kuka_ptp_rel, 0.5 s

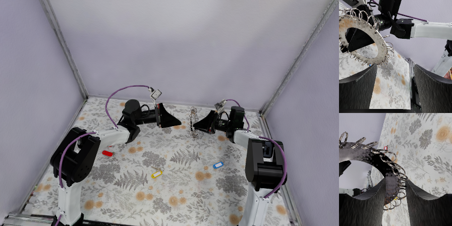R joints 0 123 80 15 -64 38, 482 -142 142, 38 90 -21, 33 -34 -88, 33. L joints -24 116 75 52 53 -55, 408 -43 254, 22 -97 9, -70 -9 71, 60. Camera -87 -32 847, 67 4 -74, 9 -100 3

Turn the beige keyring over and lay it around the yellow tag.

R: PTP_REL {A1 3.94, A2 5.46, A3 -2.65, A4 33.42, A5 3.61, A6 23.56}
R: GRIP(0.0)
L: PTP_REL {A1 -1.49, A2 2.07, A3 2.64, A4 3.11, A5 -2.40, A6 -4.53}
